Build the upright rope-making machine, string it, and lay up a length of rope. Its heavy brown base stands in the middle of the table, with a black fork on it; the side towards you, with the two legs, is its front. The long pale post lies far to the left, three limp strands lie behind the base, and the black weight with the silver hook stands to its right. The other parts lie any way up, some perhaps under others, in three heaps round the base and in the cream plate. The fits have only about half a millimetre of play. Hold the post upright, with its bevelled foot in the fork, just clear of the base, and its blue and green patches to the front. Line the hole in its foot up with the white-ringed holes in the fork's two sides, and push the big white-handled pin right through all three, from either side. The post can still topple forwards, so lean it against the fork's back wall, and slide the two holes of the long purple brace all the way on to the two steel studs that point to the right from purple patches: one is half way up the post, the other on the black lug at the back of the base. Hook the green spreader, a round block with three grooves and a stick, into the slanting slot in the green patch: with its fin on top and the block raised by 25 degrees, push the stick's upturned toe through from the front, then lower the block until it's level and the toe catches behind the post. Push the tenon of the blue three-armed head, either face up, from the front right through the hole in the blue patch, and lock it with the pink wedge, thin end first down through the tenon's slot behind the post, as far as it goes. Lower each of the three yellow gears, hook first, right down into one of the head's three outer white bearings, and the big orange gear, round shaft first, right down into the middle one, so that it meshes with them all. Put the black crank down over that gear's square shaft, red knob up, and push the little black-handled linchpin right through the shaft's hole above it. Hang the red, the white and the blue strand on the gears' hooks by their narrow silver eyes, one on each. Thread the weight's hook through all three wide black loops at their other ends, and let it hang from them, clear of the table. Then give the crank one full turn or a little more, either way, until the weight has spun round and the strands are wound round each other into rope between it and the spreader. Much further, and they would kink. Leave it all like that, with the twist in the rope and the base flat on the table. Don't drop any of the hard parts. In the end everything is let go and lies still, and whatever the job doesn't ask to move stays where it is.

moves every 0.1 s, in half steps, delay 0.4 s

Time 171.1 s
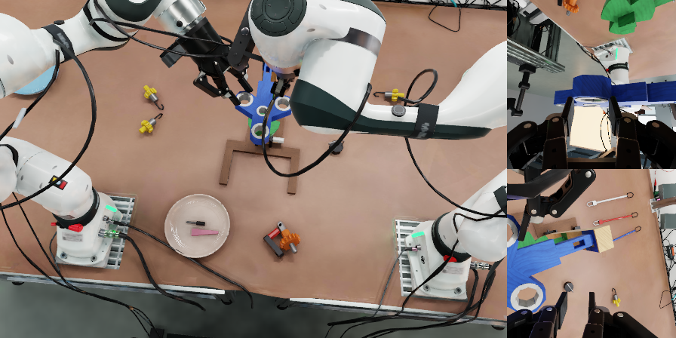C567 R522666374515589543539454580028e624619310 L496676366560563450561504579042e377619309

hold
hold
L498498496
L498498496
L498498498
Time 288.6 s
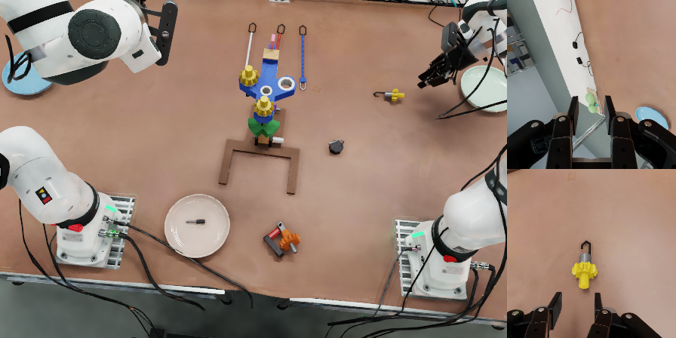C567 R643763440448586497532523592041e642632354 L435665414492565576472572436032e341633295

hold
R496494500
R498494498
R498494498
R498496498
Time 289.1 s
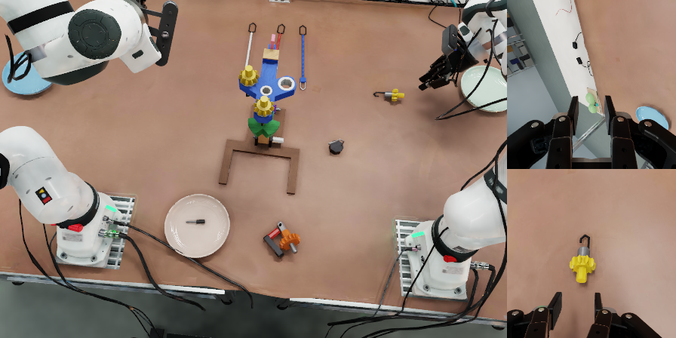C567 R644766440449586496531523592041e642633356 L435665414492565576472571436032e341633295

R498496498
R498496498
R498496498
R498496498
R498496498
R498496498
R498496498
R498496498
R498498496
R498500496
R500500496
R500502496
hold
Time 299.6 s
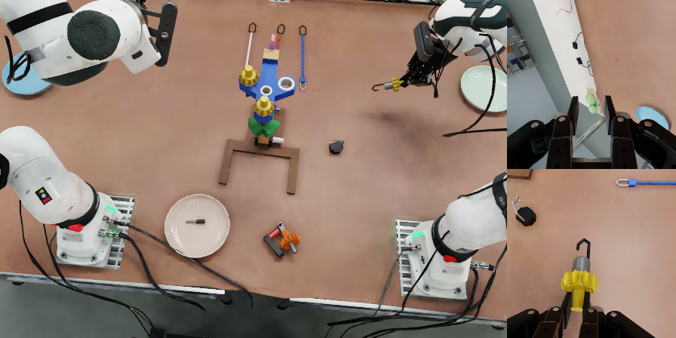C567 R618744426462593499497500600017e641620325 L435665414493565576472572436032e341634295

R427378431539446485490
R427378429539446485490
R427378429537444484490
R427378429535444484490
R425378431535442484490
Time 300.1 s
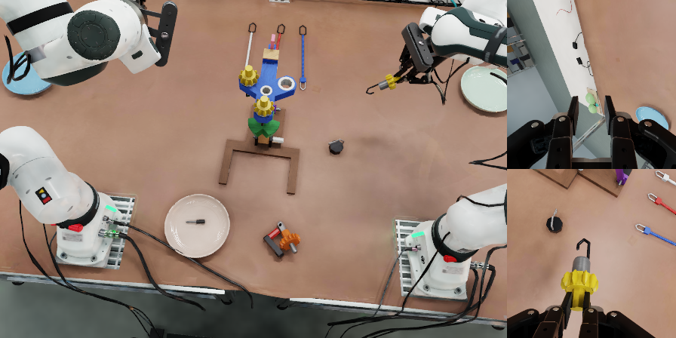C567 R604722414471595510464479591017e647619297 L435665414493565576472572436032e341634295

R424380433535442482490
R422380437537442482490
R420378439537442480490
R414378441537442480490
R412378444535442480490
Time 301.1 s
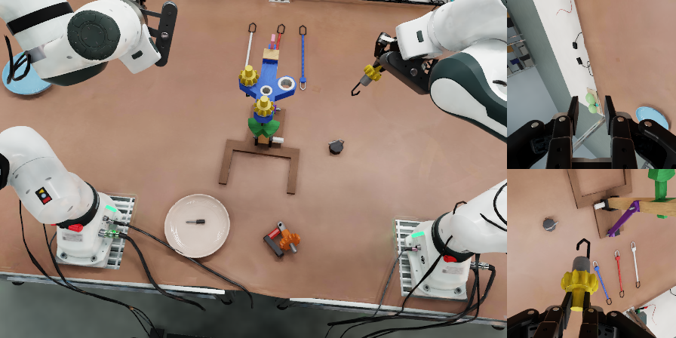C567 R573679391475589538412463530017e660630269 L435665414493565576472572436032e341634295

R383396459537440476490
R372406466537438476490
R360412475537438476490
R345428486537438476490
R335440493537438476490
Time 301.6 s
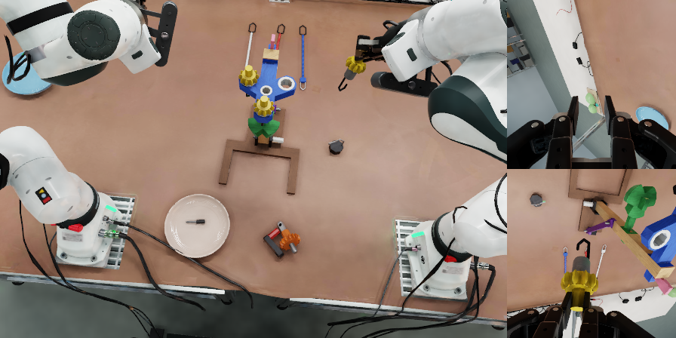C567 R555659380470581550405472488017e663630270 L435665414493565576472572436032e341634295

R344466502529446478490
R358488509523456482490e440454588
R401518514513470487490e456466571
R433538512507480492490
R461532511502488494490
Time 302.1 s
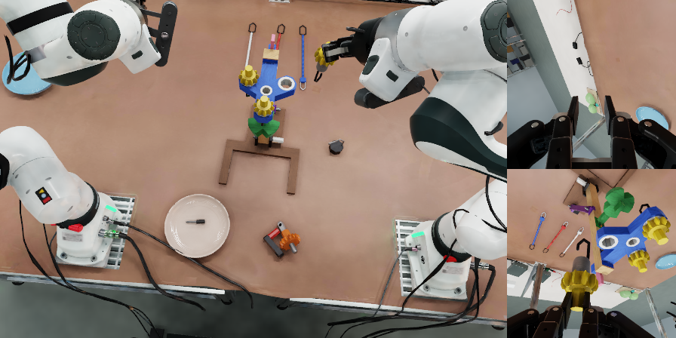C567 R532646374461572557414492450017e660626276 L435665414493565576472572436032e341634295

R479516509502492498490
R488504507
R490498507
R492498507
R492498507
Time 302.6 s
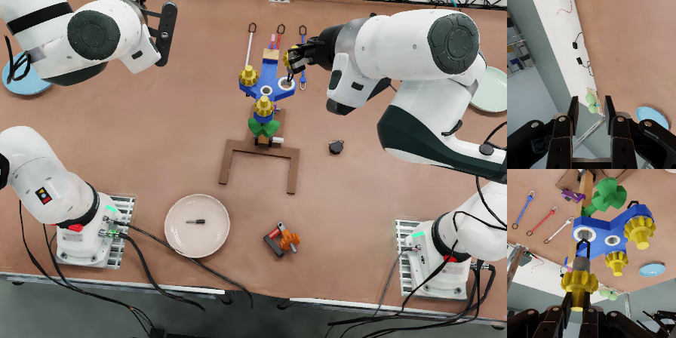C567 R521650375458571556420500441017e655622284 L435665414493565576472572436032e341634295

R492498507
R492500505
R492502505
R492502503
R494500502
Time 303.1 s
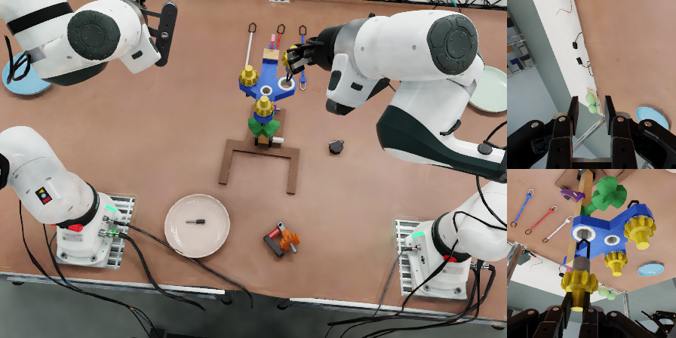C567 R520650375457571556420500439017e654622284 L435665414493565576472572436032e341634295

R496498502
R498496500
R498494500
R498494500
hold
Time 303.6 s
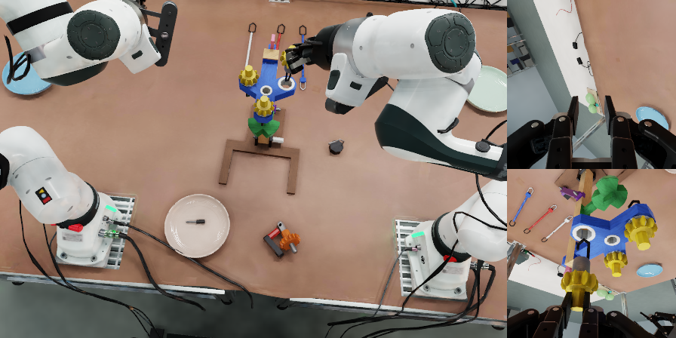C567 R520651376457571556421500439017e654622285 L435665414493565576472572436032e341634295

hold
hold
hold
hold
hold
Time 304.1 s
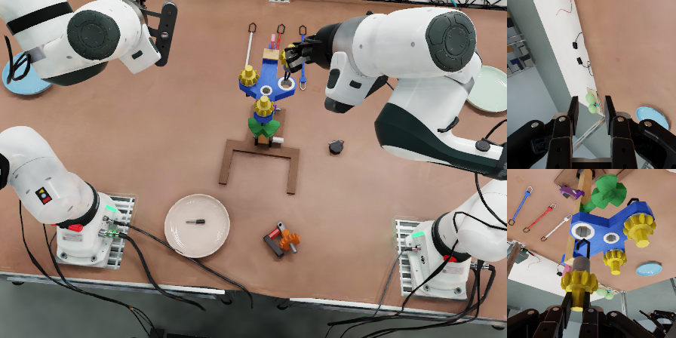C567 R519650376456571556421500439017e654622285 L435665414493565576472572436032e341634295

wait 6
R500508502
R500516504498500500490
R498522506
R498530506
R500534506
R500536504e507498512
R500534502e509498509
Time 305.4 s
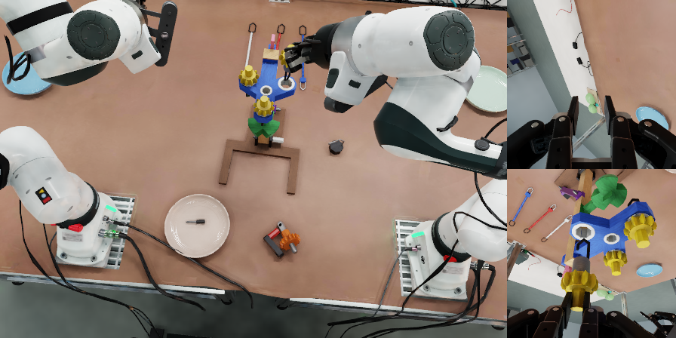C567 R519650376457571555421500439017e654621285 L435665414493565576472572436032e341634295

R498534500
R498536498
R498536498498500506490
R500534498498502506490
R500532498498502506490
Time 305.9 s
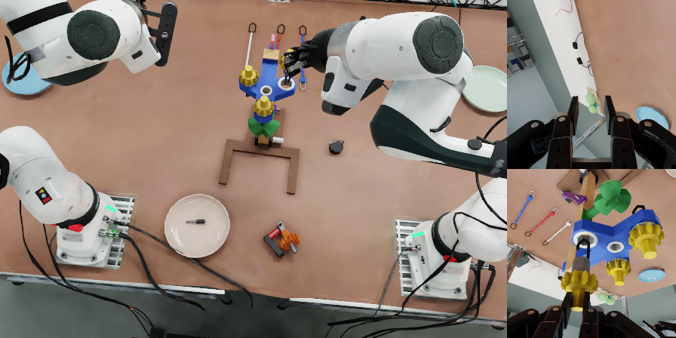C567 R519656377459573555421502438017e653621287 L435665414493565576472572436032e341634295

R498528498498502506490
R498524498498502506490
R498520498498502506490
R498518498500502506490
R498516498500502506490
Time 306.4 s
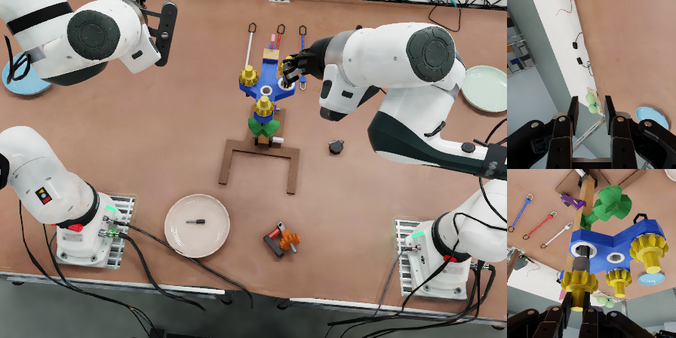C567 R519660377459573554421502438017e654621287 L435665414493565576472572436032e341634295

R498516498500502506490
R498516498500502506490
R498516498500502506490
R498516498
R498516498
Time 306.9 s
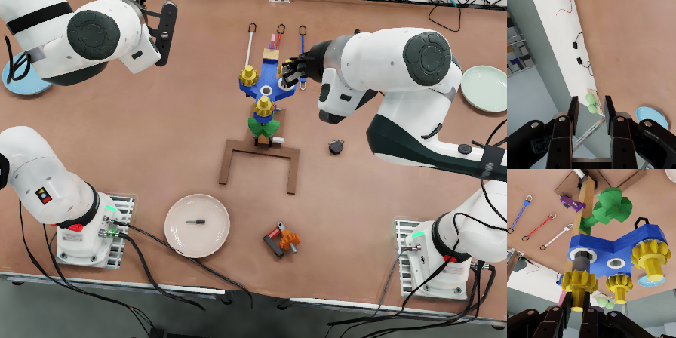C567 R519663377459573554421501438017e653621287 L435665414493565576472572436032e341634295

R498514498
R498512496
R498510496
R498508496
R498508498
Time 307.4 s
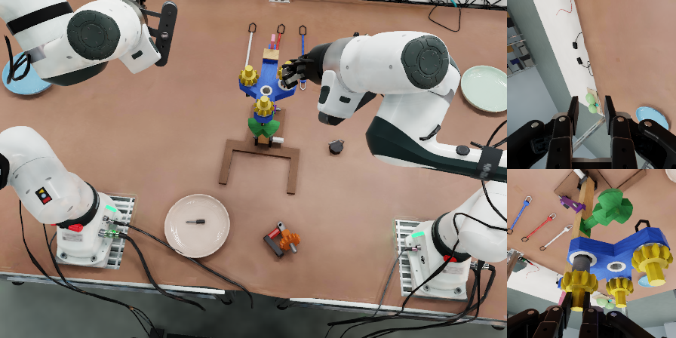C567 R519664377459573554421502438017e653621287 L435665414493565576472572436032e341634295

R498508496
R500506498
R502504498
hold
R504498498
R504496498
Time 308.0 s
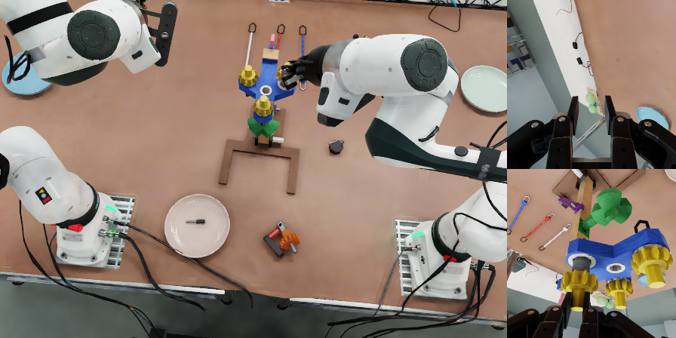C567 R519665377458572554421500439017e653621287 L435665414493565576472572436032e341634295

R504494500
R504494500
R504496500
R504496500
R504498500
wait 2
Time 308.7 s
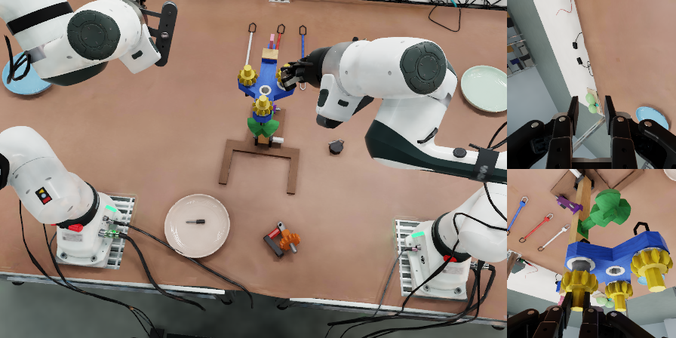C567 R519666377457572554421499439017e654621287 L435665414493565576472572436032e341634295

hold
hold
hold
R500504502
R500508502
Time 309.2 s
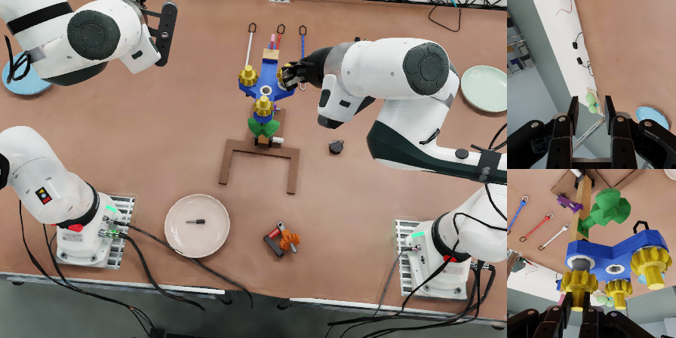C567 R519666376457572555421500439017e654621287 L435665414493565576472572436032e341634295

R500512502
R500516502
R500518502
R500520502
R498514502
R498514502
R498512502
R498514502
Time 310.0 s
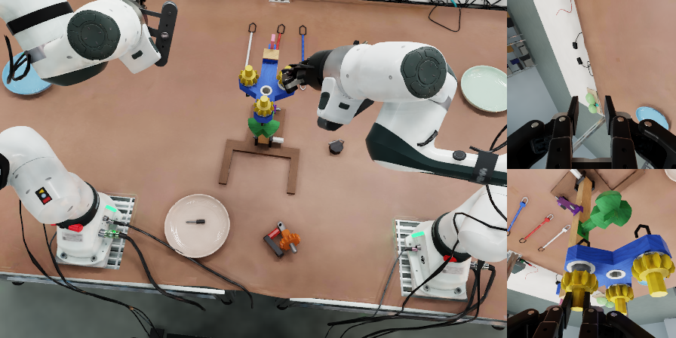C567 R519668376457572555421499439017e654621286 L435665414493565576472572436032e341634295

R498516502
R498512502
R500510502
R500510502
R500510502
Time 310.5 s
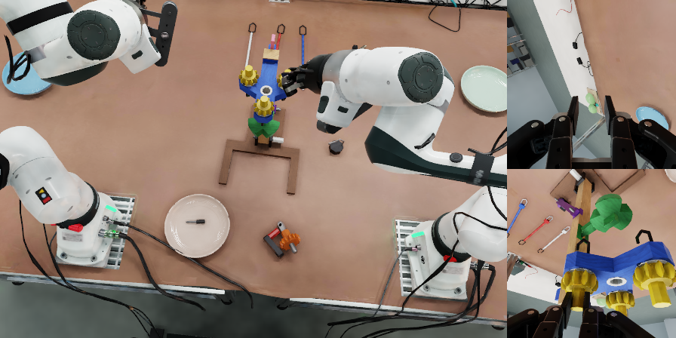C567 R519670376457572555421499439017e654621286 L435665414493565576472572436032e341634295

R500510502
R500510502
R500510502
R500510502
R500510502
R500510502
R500510502
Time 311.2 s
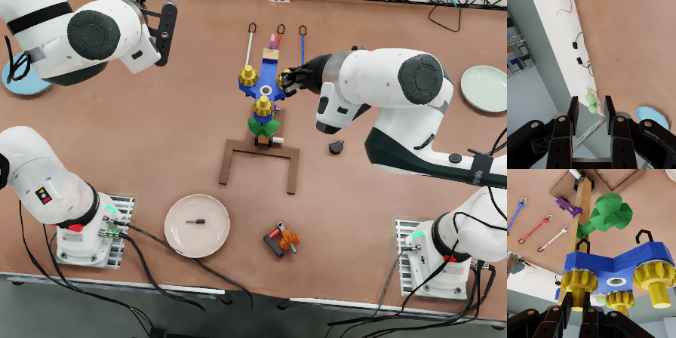C567 R519670376457571555421499439017e654621286 L435665414493565576472572436032e341634295

R500510502
R500506500
R500500500
R500500500500500500515
R500500500500500500515
R500500500500500500515
R500498500500500500505
R496490500
R496490500
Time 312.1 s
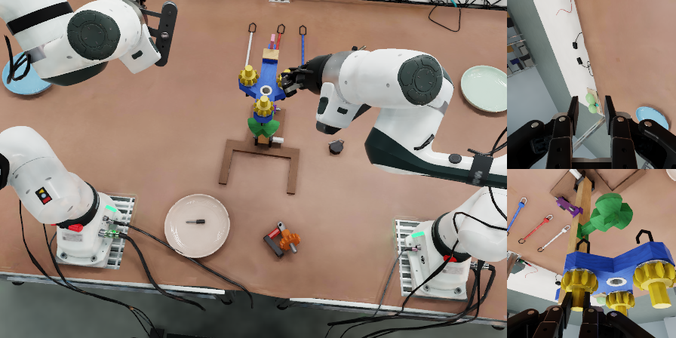C567 R519671376457571555421500439027e654621286 L435665414493565576472572436032e341634295

R496490500
R496490500
R496490500
R498490500
R498494500
R509482487
R519470477
R533458452498506500500
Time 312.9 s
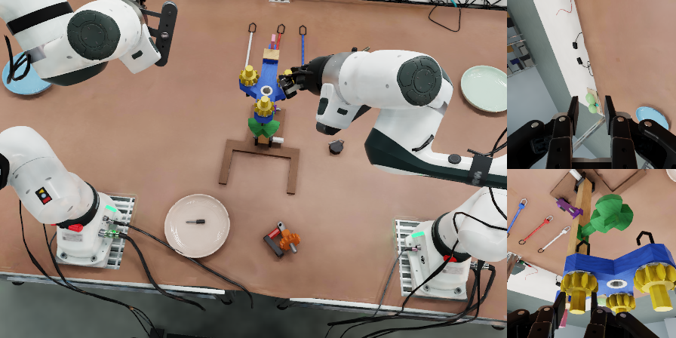C567 R519671376457571555421499439032e654621286 L435665414493565576472572436032e341634295

R546450429496510500500
R544482409490532503500
R537520397482552503500
R531554398478566505500
R528570408476572506500
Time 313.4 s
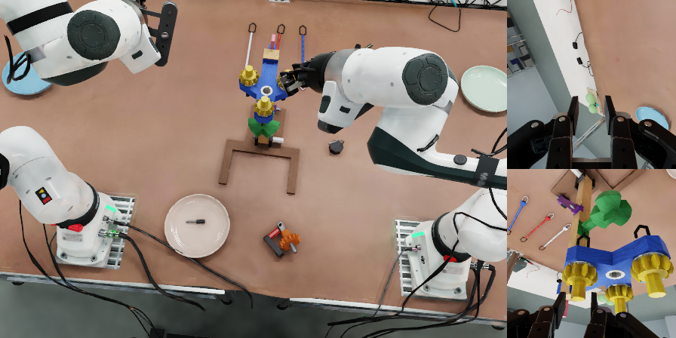C567 R521666374458571557420500441032e655622283 L435665414493565576472572436032e341634295

R529576422476576506510
R531574428474576506510
R531574428472576508509
R527576426470574508500
R525580426468574508500e445488514
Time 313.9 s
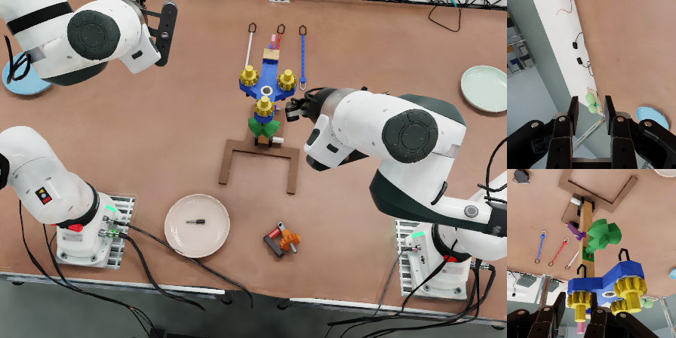C567 R526671358476574563404494471033e655626275 L435665414493565576472572436032e341634295

R525582426468574508500e443484524
R525584424466574508500
R525586424466574508500
R525586424464574506500
R527586424466576506500
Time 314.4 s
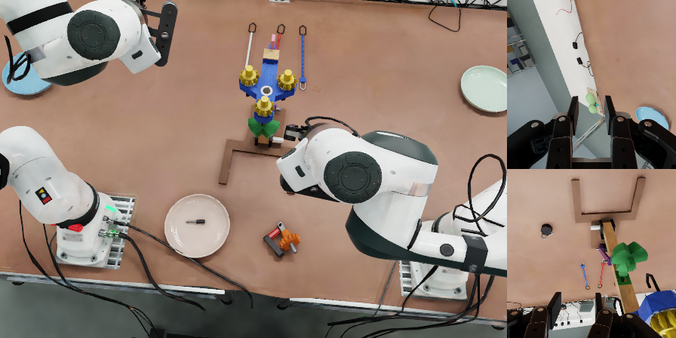C567 R534683346503580560403487521042e647627270 L435665414493565576472572436032e341634295

R527586424466576506500
R529586424466576506500
R529586424466574508500
R531586426466576508500
R533588428468576508500
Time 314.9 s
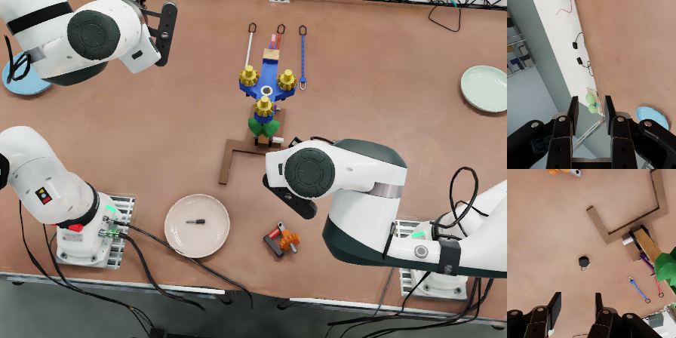C567 R540699335524588540430487570042e638625273 L435665414493565576472572436032e341634295

R536590430468576506500
R534592434468576506500e495496512
R530592436468576506500
R522592440470576508500
R519592447471578510500
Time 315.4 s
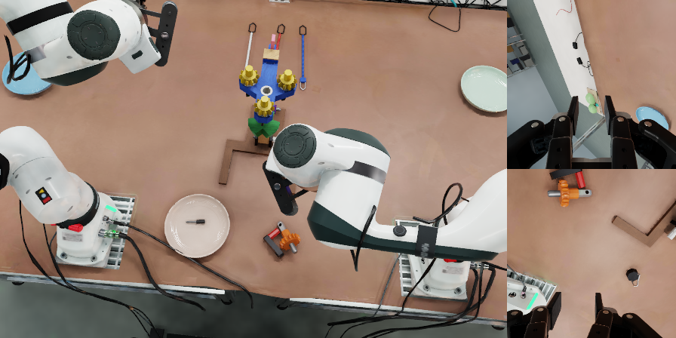C567 R546714325532594513472497596042e634624276 L435665414493565576472572436032e341634295

R513592453471578512500
R509592457471578512500
R502592466471578514500
R494592470473580512500
R483592479473580512500
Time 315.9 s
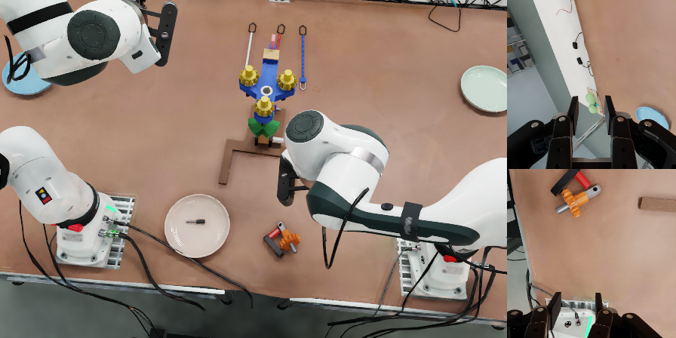C567 R551730317528595485520509598042e632623277 L435665414493565576472572436032e341634295

R471594486473580512500
R452596497471580512500
R436600506471580510500
R415598520469576510500
R400594527469572510500
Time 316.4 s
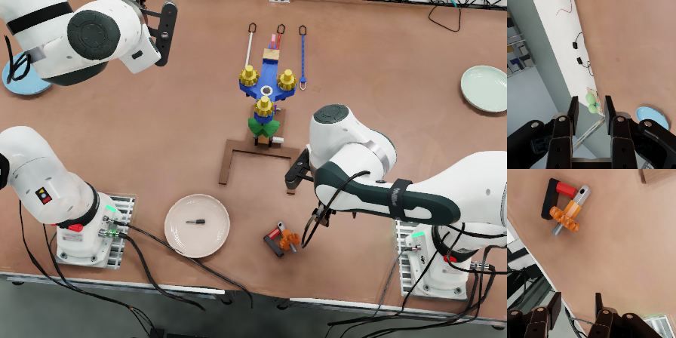C567 R551746315509593465562522575042e629622283 L435665414493565576472572436032e341634295

R397576523469560512500
R401560516469548512500
R430536505474530508500
R456520497482516503500
R480510493488508501500
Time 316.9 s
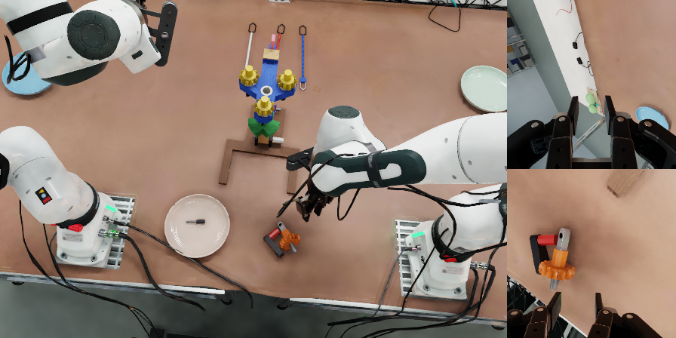C567 R540764322486590459587531539042e622620306 L435665414493565576472572436032e341634295

R493504492
R502502494e495498490
R506502494
R506502494
R504500496
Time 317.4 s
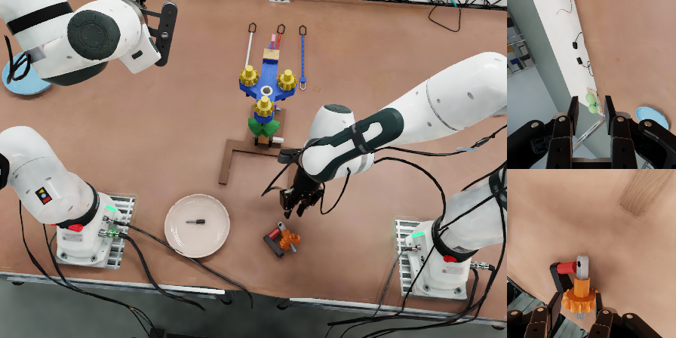C567 R530768324477584451589538523042e619624332 L435665414493565576472572436032e341634295

hold
hold
hold
hold
R504498498
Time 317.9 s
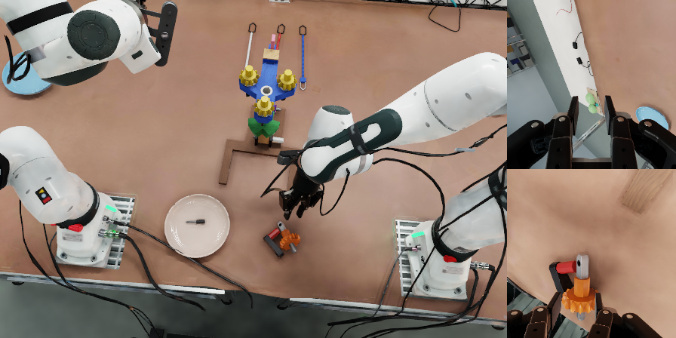C567 R531769323478584451590537524042e619624331 L435665414493565576472572436032e341634295

R504500498
R504502498
R504502498
R504502500
hold
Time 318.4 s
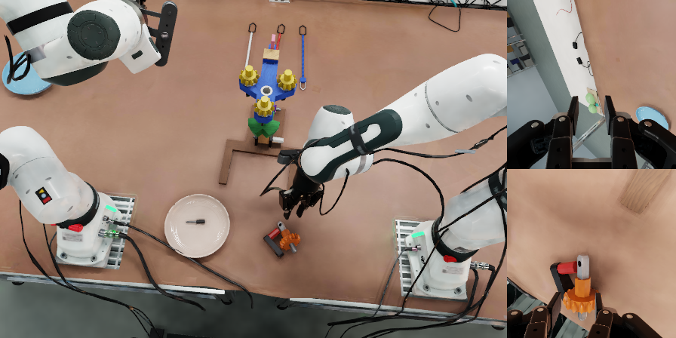C567 R530768323477584451590537523042e619624331 L435665414493565576472572436032e341634295

hold
hold
hold
hold
R493522484
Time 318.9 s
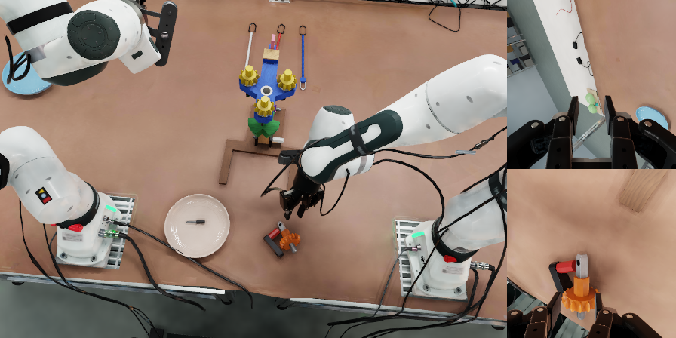C567 R531768323478584451590537523042e619623330 L435665414493565576472572436032e341634295

R488542471
R488542471
R482552465
R480554467
R476556471
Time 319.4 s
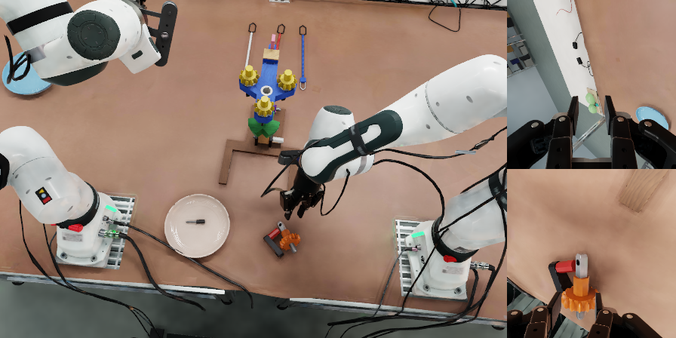C567 R531769322478585452590537524042e618624331 L435665414493565576472572436032e341634295

R480546477
R479542479
R479536483
R477532485
R475530486
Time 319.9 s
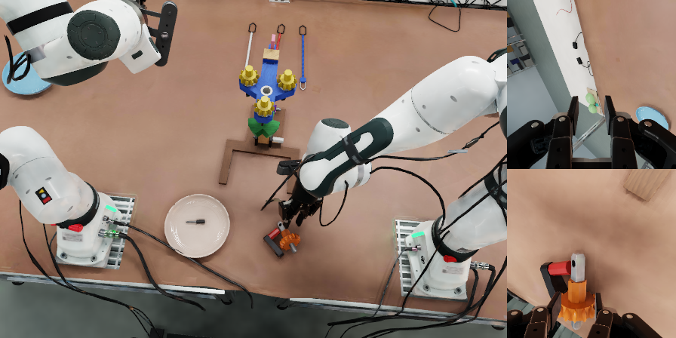C567 R531776317478585452590537524042e614627336 L435665414493565576472572436032e341634295

R475530486
R475530486
R475530486
R477528487
R477522491
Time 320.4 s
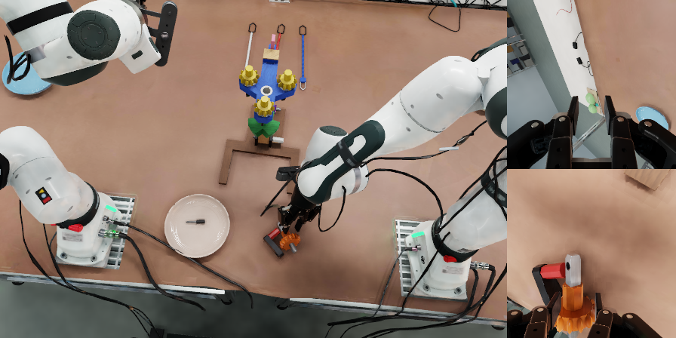C567 R530780315478585452590537523042e611630341 L435665414493565576472572436032e341634295

R480518493
R480514495
R482514495
R482514495
R486512493
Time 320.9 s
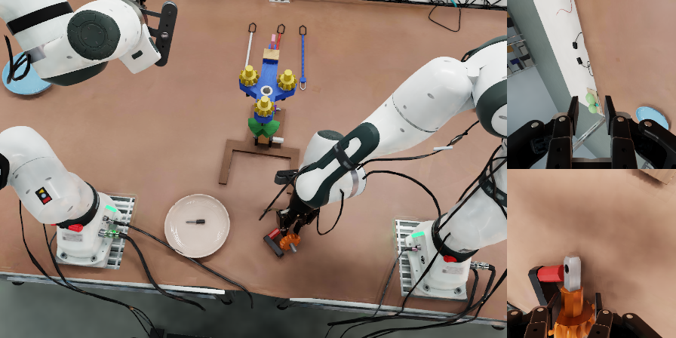C567 R529782314478585451590537523042e609632343 L435665414493565576472572436032e341634295

R490510493
R494508494
R498504498
hold
R502496502
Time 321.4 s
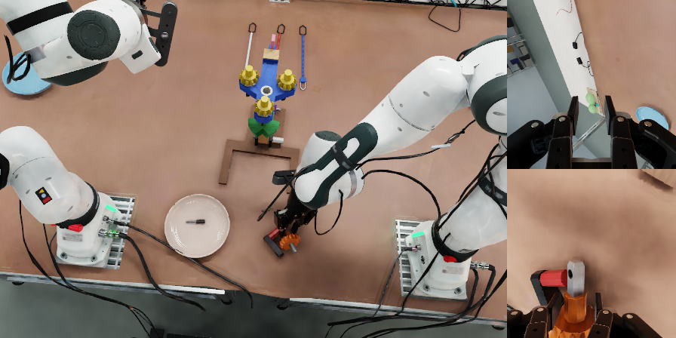C567 R527784313477584451590537523042e608634346 L435665414493565576472572436032e341634295

R504494502
R504496502
R504496502
R504496502
R504496502
